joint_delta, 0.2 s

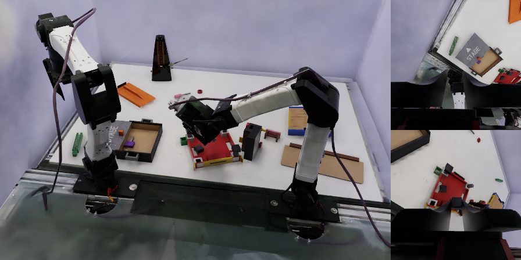R joints 80 90 58 -22 46 5, 181 11 118, 78 26 -57, 59 -61 53, 25. L joints 43 69 83 -80 3 6, 160 448 245, 33 24 -91, 60 -80 0, 40. Camera -714 -79 863, 77 11 -63, 14 -99 0

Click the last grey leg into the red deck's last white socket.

R566506431628617631485 L500500500500500500501
